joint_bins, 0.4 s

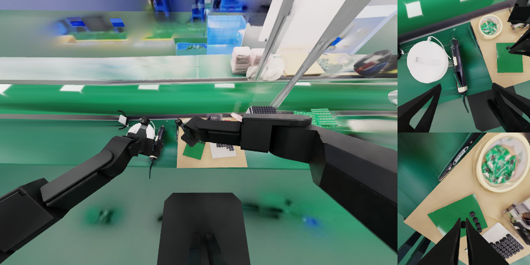R joints -48 5 93 -70 -57 -23 64, 504 60 47, 10 7 -99, 76 -65 3, 10. L joints 6 -46 -42 113 41 30 -53, 454 239 126, 47 -13 -87, -27 -96 0, 99. Torso joints 20. Base. Camera 216 27 632, 50 0 -87, 0 -100 0

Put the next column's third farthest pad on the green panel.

128 122 127 147 127 137 124 21 128 128 128 128 128 128 128 255 128 128 128 128
